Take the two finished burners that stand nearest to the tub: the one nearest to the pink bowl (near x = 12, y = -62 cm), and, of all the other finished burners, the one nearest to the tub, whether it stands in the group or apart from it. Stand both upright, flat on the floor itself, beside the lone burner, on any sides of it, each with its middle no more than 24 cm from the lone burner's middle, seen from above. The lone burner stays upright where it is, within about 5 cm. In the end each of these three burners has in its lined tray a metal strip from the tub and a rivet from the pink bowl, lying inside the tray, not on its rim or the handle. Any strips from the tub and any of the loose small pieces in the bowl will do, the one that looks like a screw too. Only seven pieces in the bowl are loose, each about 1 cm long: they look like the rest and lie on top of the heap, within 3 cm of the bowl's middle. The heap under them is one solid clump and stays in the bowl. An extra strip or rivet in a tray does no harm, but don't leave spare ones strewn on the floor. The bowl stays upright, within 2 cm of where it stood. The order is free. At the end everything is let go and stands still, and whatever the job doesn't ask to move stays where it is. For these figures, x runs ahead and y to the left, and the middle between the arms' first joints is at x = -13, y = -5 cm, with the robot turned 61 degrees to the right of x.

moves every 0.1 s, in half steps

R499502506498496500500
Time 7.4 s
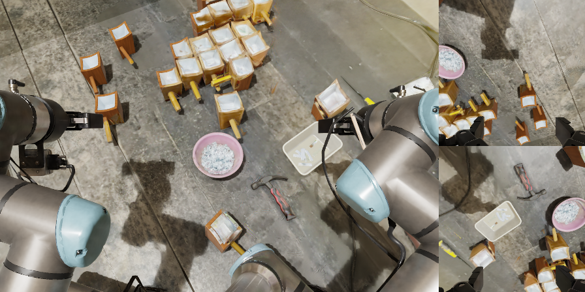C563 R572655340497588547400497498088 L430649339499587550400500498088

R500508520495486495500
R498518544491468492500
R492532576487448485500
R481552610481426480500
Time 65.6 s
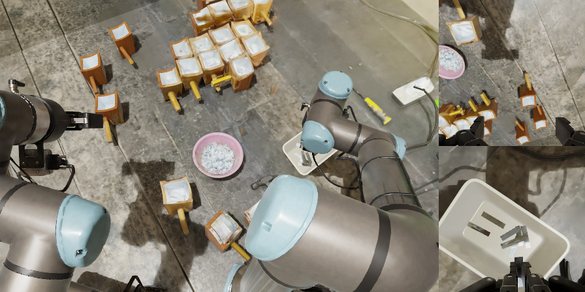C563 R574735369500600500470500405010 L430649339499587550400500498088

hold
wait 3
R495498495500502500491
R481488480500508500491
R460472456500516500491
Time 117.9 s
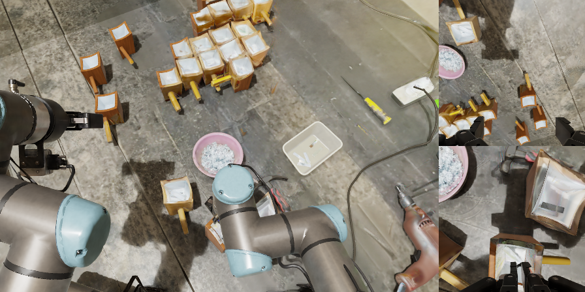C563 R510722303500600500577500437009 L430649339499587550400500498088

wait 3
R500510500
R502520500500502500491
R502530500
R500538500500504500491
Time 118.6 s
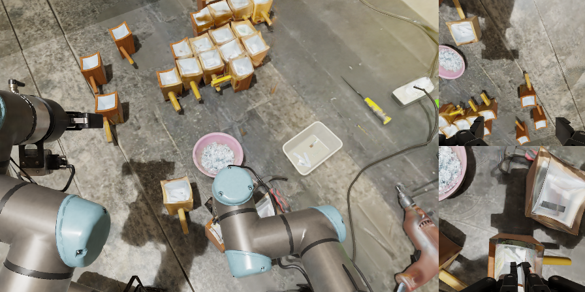C563 R510724303500600500577500436009 L430649339499587550400500498088

R500542500
R500542500
R500532500
R500530500
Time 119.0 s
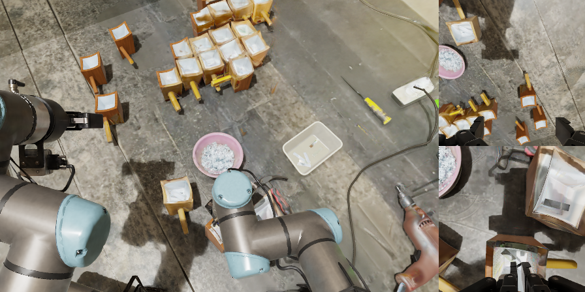C563 R510728303500600500576500435009 L430649339499587550400500498088

R500528500
R500526500
R500520500
R502514500
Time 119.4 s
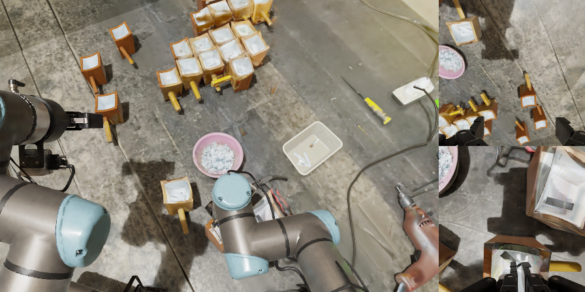C563 R510731303500600500576500435009 L430649339499587550400500498088

R502508500500500500514
R502504502500500500509
R500502502500500500509
R500502502500500500509
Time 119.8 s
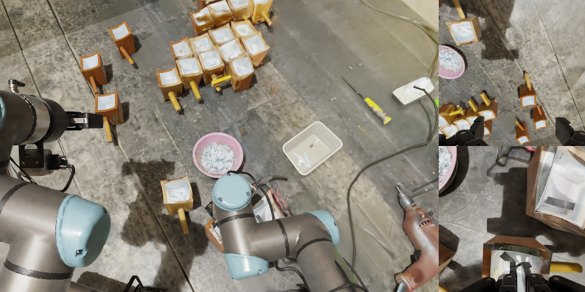C563 R510732303500600500576500435016 L430649339499587550400500498088

R500484502500500500508
R500466500
R500452500
R500442500
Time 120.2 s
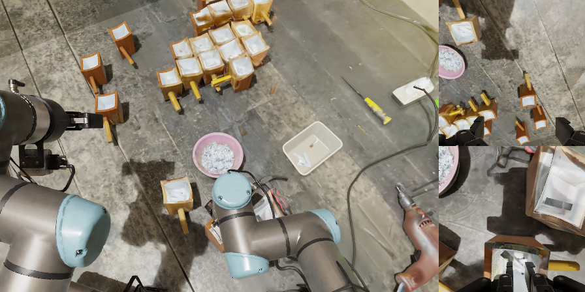C563 R510729303500600500576500435018 L430649339499587550400500498088

R500454500
R500468500
R500480500500502500506
R500490500500502500506
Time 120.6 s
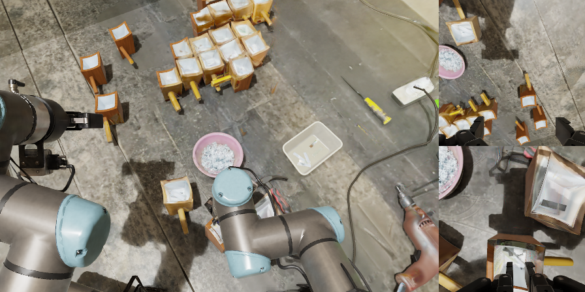C563 R510725303500600500576500435018 L430649339499587550400500498088

R500494500500502500506
R500496502500500500506
hold
hold
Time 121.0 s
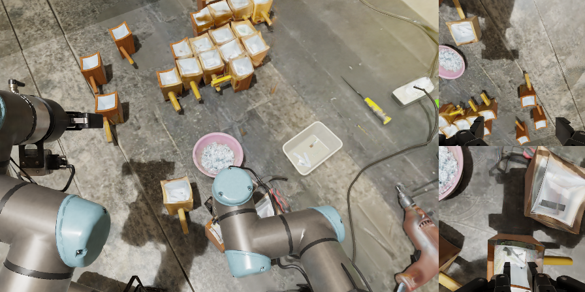C563 R510724303500600500576500435024 L430649339499587550400500498088

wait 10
R499498508500504500500
R494494533500514500500
R488490575500530500500
R478486624502548500500
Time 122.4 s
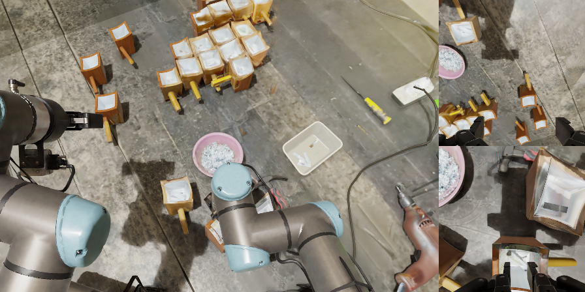C563 R510724306500600500572500431024 L430649339499587550400500498088

R472492670500564500500
R466506709500578500500
R463526737500588500500
R463550749500592500500
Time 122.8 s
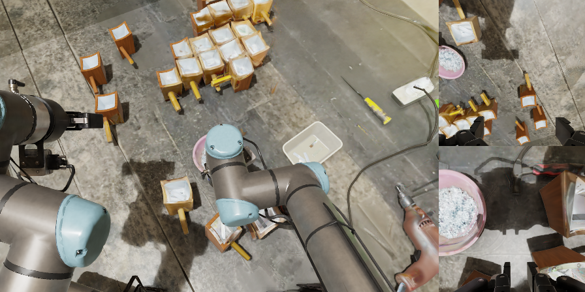C563 R506724329500600500549500413024 L430649339499587550400500498088

R471546694500570500500
R473562686500568500500
R476570670500562500500
R479574655500558500500
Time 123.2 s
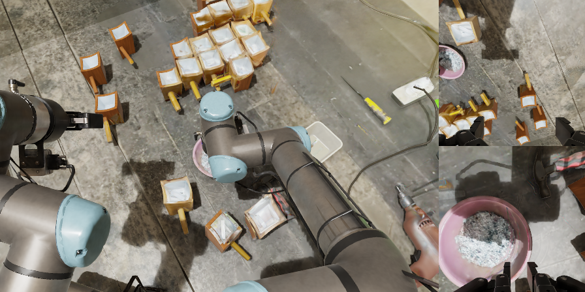C563 R503731353500600500521500402024 L430649339499587550400500498088

R484566625500548500500
R490548586500532500500
R494530552500520500500
R497514528500510500500
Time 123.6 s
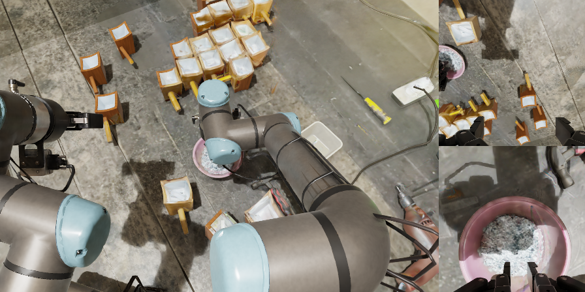C563 R501737365500600500505500400024 L430649339499587550400500498088

R497506514
R499502508
R499500504
hold
